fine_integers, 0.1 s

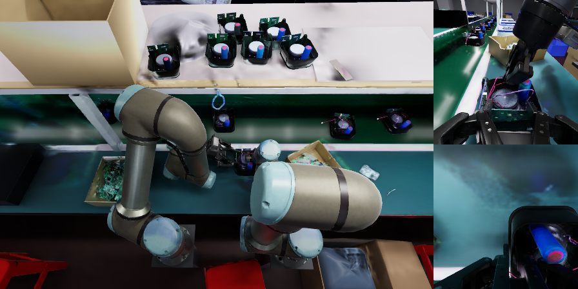R 372 -128 34, 34 0 -94, 0 100 0, 13. L 369 -29 63, -2 -89 -46, -100 2 1, 56. Camera -126 37 1038, 50 2 -86, 2 -100 -2
37233,-12802,3394,28,27908,-10,1319,36944,-2909,6309,15415,-15581,9234,5632

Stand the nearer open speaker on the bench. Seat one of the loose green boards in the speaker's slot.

37239,-12792,3403,48,27909,-13,1363,36960,-2836,6002,15477,-15635,9186,5337
